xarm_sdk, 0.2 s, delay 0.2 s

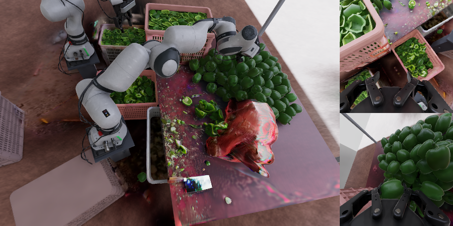R 913 -306 616, 53 31 -79, -21 -86 -47, 66. L 322 190 621, 14 -21 -97, -82 -57 0, 89. Camera 68 -814 1302, 29 38 -88, 88 -46 9
right.set_servo_cartesian([912.5, -306.3, 615.8, -149.1, -23.0, -26.7])
right.set_gripper_position(630)
left.set_servo_cartesian([322.1, 189.7, 620.8, 179.8, -14.8, -55.2])
left.set_gripper_position(847)

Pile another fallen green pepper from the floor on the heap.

right.set_servo_cartesian([951.1, -302.9, 573.7, -153.2, -33.9, -26.6])
right.set_gripper_position(255)
left.set_gripper_position(846)
